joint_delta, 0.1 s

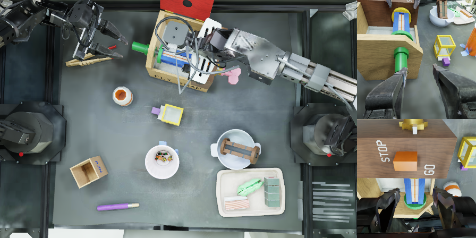R joints -27 8 2 4 55 -11, 204 -28 181, 13 39 -91, -96 28 -2, 51. L joints 68 5 31 -72 73 115, 232 158 170, -32 -86 -40, -95 29 12, 35. Camera -8 -1 910, 6 0 -100, 1 -100 0

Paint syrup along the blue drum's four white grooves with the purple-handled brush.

R472446501510547478501 L449408496594483349501
